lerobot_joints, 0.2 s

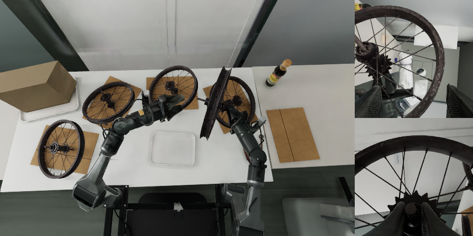R joints -13 55 -52 72 34 23, 320 -252 409, 94 31 -14, -16 4 -99, 16. L joints -29 85 -97 -66 42 -36, 309 -36 507, 39 -91 -9, 10 -6 99, 66. Camera 0 -10 1193, 34 -2 -94, -3 -100 1
{"right_j1.pos": -12.9, "right_j2.pos": 55.1, "right_j3.pos": -51.9, "right_j4.pos": 72.1, "right_j5.pos": 34.3, "right_j6.pos": 22.9, "right_grip.pos": 16, "left_j1.pos": -29.3, "left_j2.pos": 85.2, "left_j3.pos": -96.5, "left_j4.pos": -65.6, "left_j5.pos": 42.2, "left_j6.pos": -36.4, "left_grip.pos": 66}

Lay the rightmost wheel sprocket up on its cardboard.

{"right_j1.pos": -20.7, "right_j2.pos": 55.4, "right_j3.pos": -56.0, "right_j4.pos": 70.0, "right_j5.pos": 37.2, "right_j6.pos": 26.2, "right_grip.pos": 0, "left_j1.pos": -28.8, "left_j2.pos": 86.7, "left_j3.pos": -94.8, "left_j4.pos": -64.3, "left_j5.pos": 43.7, "left_j6.pos": -35.6, "left_grip.pos": 66}
